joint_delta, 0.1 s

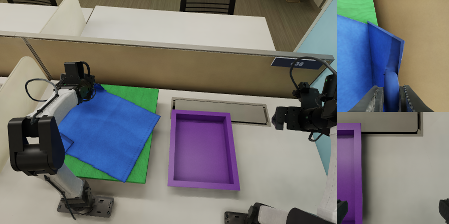R joints -13 77 98 -84 -7 -13, 275 -352 315, 46 1 -89, 2 -100 0, 81. L joints 10 96 68 -12 -4 -74, 466 406 169, 73 20 -66, 69 -16 71, 12. Camera -92 12 858, 55 3 -84, 10 -99 3

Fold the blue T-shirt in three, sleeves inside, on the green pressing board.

R500500500500500500501 L498485479492498499488
